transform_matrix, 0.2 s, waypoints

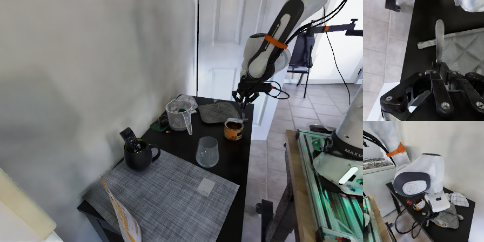R 345 -288 81, 4 -14 -99, 97 26 0, 7. Camera 315 571 530, 34 -76 -55, -92 -38 -4
matrix: -0.256 0.966 0.039 0.345 0.956 0.259 -0.135 -0.288 -0.141 0.003 -0.990 0.081; gripper: 0.007

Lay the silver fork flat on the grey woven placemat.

matrix: -0.272 0.962 0.030 0.339 0.954 0.274 -0.119 -0.286 -0.122 -0.004 -0.992 0.089; gripper: 0.000
